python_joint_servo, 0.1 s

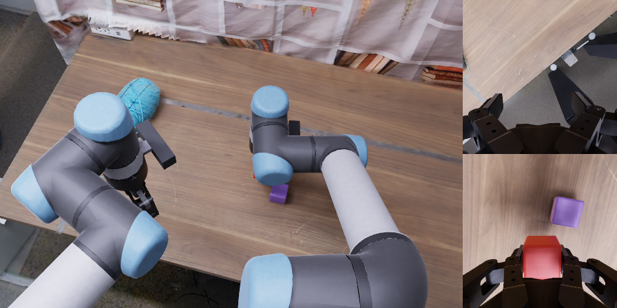R joints -165 -62 95 -123 -90 93, 572 38 86, 0 0 -100, -98 -19 0, 39. L joints -203 -116 116 -90 -89 17, 334 251 305, 0 1 -100, -65 -76 -1, 85. Camera 25 -17 1132, 47 12 -87, 24 -97 0
right.servo_j([-2.885, -1.088, 1.664, -2.144, -1.572, 1.630])
right.gripper.move(0.039)
left.servo_j([-3.551, -2.025, 2.027, -1.570, -1.562, 0.289])
left.gripper.move(0.085)

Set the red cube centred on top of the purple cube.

right.servo_j([-2.962, -1.198, 1.818, -2.188, -1.572, 1.752])
right.gripper.move(0.000)
